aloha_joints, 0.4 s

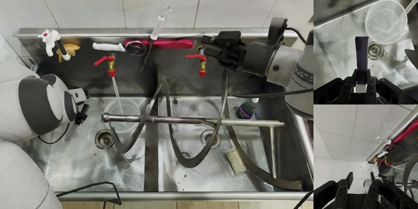R joints -22 -27 3 -146 85 110 -37, 503 -144 783, 56 79 -26, 0 -31 -95, 45. L joints 17 35 0 -129 -3 165 41, 507 371 276, 3 -1 -100, -37 -93 -1, 26. Camera 73 3 1250, 47 -1 -88, -1 -100 0
[0.303, 0.613, 0.007, -2.246, -0.057, 2.882, 0.723, 0.29, -0.376, -0.472, 0.046, -2.547, 1.487, 1.921, -0.639, 0.51]

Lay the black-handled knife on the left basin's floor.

[0.303, 0.841, 0.014, -2.120, -0.102, 2.994, 0.649, 0.00, -0.376, -0.472, 0.046, -2.547, 1.487, 1.921, -0.639, 0.51]
